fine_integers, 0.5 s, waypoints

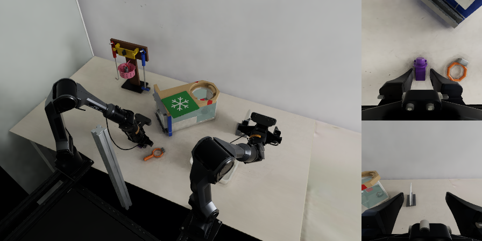R 396 -396 202, 94 -1 -34, -1 -100 0, 99. L 227 91 19, 25 -4 -97, -14 -99 0, 39. Camera -352 -370 993, 60 27 -75, 41 -91 0
39561,-39558,20249,25677,-183,18053,9930,22663,9127,1882,30886,-2152,3901,3902

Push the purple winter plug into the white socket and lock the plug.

39559,-39552,20240,25680,-170,18065,9946,21804,10402,5781,28826,-2564,4852,4044
